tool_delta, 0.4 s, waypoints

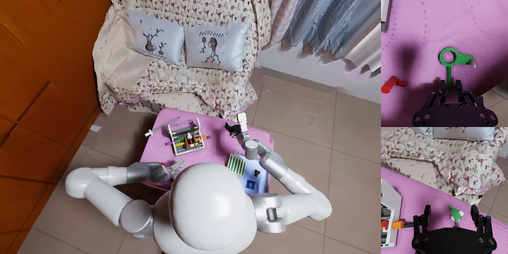R 238 1034 439, -16 57 81, 98 -1 20, 69. L -142 1227 158, 13 99 9, 59 0 -81, 18. Camera 1262, -1 93 37, 100 2 0

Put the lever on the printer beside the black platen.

R500499500500500500501 L499500516499500501501
